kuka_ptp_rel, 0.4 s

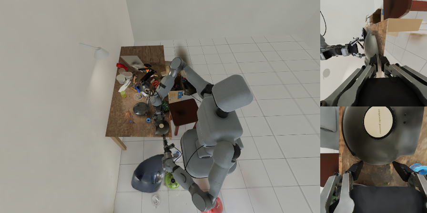R joints -139 -36 74 102 31 -20 -46, 382 -231 10, -5 15 -99, 98 17 -2, 83. L joints 30 -45 49 -88 60 -28 -22, 350 -66 10, 14 -97 -22, -6 22 -97, 7. Camera 398 384 1274, -2 -53 -85, -100 5 -1

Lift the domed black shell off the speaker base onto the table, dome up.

R: PTP_REL {A1 0.32, A2 0.11, A3 -0.42, A4 -1.11, A5 -0.40, A6 1.37, A7 -1.01}
R: GRIP(100.1)
L: PTP_REL {A1 -2.57, A2 3.10, A3 -0.15, A4 -6.25, A5 -4.71, A6 0.23, A7 12.76}
L: GRIP(20.1)
